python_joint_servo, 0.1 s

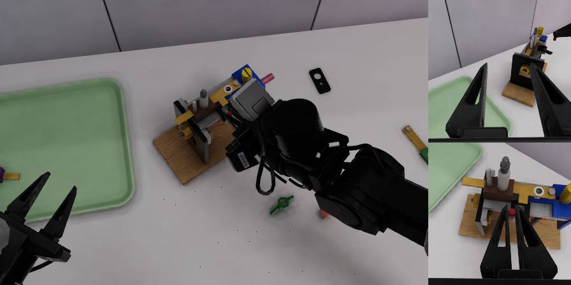R joints 41 107 -83 6 -6 -2, 380 -25 196, 74 49 -46, 57 -82 5, 7. L joints -1 65 -27 -41 -33 -1, 283 229 257, 82 -58 0, -58 -82 0, 40. Camera 71 47 912, 36 -5 -93, -14 -99 0
right.servo_j([0.724, 1.862, -1.443, 0.102, -0.105, -0.030])
right.gripper.move(0.007)
left.servo_j([-0.025, 1.138, -0.473, -0.708, -0.575, -0.018])
left.gripper.move(0.040)

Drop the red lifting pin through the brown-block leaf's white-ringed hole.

right.servo_j([0.671, 1.931, -1.592, 0.190, -0.056, -0.050])
right.gripper.move(0.000)
